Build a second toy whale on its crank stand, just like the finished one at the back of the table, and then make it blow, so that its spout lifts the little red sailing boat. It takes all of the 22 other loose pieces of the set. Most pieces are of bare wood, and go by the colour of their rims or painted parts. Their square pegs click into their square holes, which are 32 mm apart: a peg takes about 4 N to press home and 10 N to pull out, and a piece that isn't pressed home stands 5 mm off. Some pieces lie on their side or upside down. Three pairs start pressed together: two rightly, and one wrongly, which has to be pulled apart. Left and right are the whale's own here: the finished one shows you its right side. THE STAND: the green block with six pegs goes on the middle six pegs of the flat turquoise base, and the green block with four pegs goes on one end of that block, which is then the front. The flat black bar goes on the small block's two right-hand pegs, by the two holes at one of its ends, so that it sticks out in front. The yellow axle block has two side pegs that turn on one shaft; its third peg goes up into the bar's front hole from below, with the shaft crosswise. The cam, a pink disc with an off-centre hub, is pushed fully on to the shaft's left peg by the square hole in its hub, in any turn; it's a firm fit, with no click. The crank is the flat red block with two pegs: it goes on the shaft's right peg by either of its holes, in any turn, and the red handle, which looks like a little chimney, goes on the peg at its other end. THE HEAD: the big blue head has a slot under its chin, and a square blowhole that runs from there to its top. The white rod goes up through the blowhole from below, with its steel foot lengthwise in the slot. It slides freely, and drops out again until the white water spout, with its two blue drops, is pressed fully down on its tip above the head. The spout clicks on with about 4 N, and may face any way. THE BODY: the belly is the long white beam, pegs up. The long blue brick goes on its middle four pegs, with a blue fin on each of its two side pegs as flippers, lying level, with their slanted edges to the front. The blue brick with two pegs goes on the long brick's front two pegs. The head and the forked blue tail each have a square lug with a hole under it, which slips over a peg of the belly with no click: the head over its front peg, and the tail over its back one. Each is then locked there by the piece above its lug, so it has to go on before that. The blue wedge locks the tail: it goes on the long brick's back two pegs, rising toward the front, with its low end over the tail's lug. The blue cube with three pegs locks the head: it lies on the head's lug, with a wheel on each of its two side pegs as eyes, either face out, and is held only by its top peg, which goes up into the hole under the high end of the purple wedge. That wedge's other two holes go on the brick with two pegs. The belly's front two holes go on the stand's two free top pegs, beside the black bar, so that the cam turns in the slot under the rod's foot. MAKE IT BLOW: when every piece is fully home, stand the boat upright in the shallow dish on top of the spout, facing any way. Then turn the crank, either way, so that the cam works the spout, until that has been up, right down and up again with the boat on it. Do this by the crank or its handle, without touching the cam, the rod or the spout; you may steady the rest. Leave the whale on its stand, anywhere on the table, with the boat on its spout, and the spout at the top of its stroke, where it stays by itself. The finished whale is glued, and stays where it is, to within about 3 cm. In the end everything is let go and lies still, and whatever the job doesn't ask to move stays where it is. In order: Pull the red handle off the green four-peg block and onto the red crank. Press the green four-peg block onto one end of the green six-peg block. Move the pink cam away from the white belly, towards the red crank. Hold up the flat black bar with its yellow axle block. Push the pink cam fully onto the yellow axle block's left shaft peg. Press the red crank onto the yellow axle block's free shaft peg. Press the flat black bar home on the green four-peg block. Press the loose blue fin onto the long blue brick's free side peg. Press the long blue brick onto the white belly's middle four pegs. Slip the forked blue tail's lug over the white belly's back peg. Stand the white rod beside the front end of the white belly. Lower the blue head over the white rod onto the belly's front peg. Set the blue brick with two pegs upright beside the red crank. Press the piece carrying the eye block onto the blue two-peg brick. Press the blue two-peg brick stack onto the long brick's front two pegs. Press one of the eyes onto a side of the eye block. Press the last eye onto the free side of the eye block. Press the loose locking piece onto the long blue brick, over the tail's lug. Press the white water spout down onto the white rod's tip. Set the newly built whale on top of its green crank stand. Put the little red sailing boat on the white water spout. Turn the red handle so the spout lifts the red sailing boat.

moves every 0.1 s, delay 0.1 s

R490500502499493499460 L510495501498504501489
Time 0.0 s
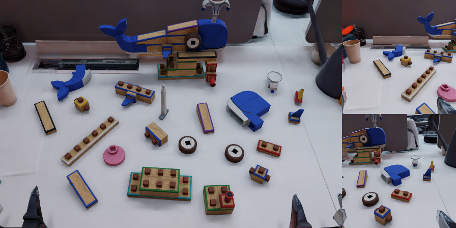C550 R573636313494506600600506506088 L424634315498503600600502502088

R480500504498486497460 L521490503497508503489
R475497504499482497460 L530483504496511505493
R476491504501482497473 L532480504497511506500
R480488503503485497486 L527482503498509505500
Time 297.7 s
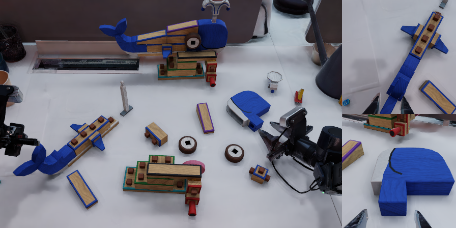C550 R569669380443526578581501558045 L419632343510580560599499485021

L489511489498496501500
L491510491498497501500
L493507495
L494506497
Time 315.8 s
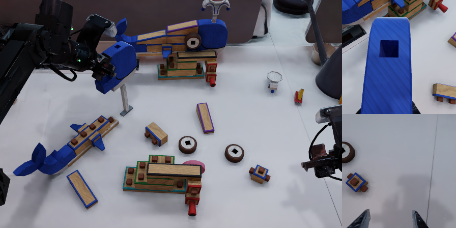C550 R582636337494581559599496516040 L461626395544571555579499439030

R509505496497507504500
R505504497498504503500
R503503498
R502503499
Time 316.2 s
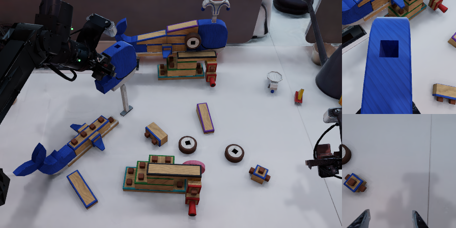C550 R584637336494581558599500511040 L461626395544571555579499439030

R502503499
R502503499
R502503499
R501503499
R501502499
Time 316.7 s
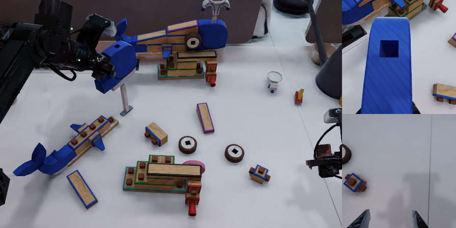C550 R584637336494581558599501510040 L461626395544571555579499439030

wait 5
L499502499501500500490
L499503498502501499490
L499508498
L500511500
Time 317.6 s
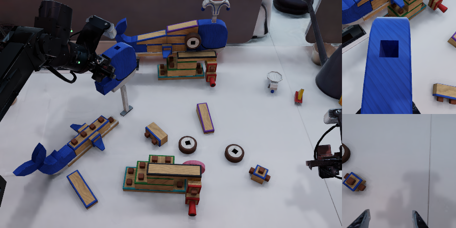C550 R585637336494582557600500510040 L462627394545570556578499438030

L500509500
L500509500
L500507500
L500508500
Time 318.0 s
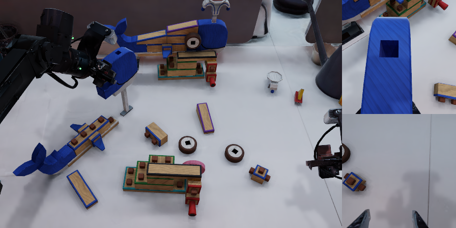C550 R585637336494582557600500510040 L462631394545570556578499438030

L500508500
L499508500
L499507500
L500508499
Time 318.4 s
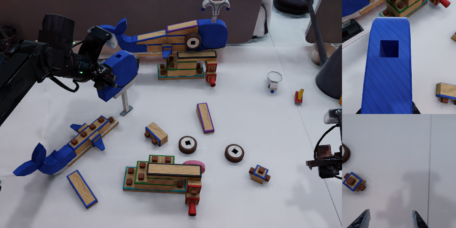C550 R585637336494582557600500510040 L461634394545570556579499438030

L500505499
hold
hold
hold
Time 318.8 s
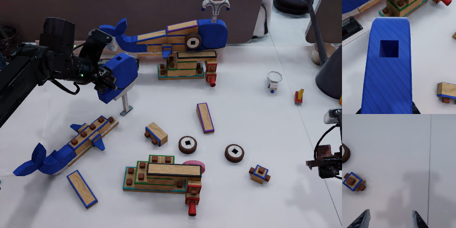C550 R585637336494582557600500510040 L461635394545569556578499438030

hold
hold
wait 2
L500506500
L499511500
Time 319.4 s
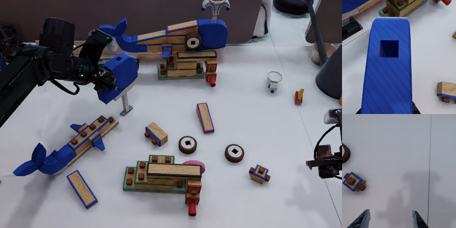C550 R585637336494582557600500510040 L461635394545569556578499438030

L499515501
L500515501
L500515502
L500517502
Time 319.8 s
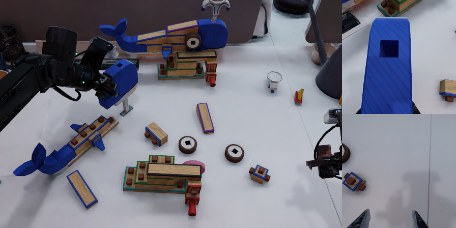C550 R585637336494582557600500510040 L461642394545570556578499438030

L501517502
L501518502
L500513502
L500513501
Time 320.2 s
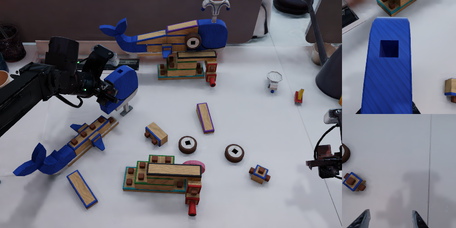C550 R585637336494582557600500510040 L461646394545569556578500438030

L500515501
L500516501
L500512501
L500512501
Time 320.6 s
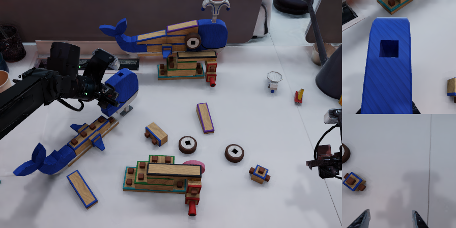C550 R585637336494582557600500510040 L461649394545569557578500438030

L500514501
L501515501
L500515500
L500513500
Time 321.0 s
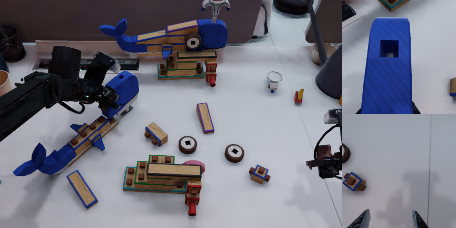C550 R585637336494582557600500510040 L461652394545569557578500438030

L500509501
L500507501
L500507500
L501507500
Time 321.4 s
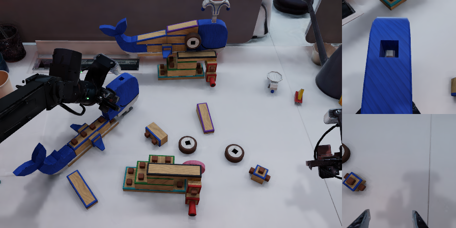C550 R585637336494582557600500510040 L461653394545569557578500438030

L500506501
L500505500
L500503500
hold
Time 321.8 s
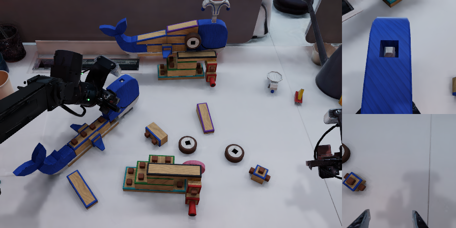C550 R585637336494582557600500510040 L461654394545569556578499438030

hold
L500501501
L501502501
L501503501
L500503501
L499503501
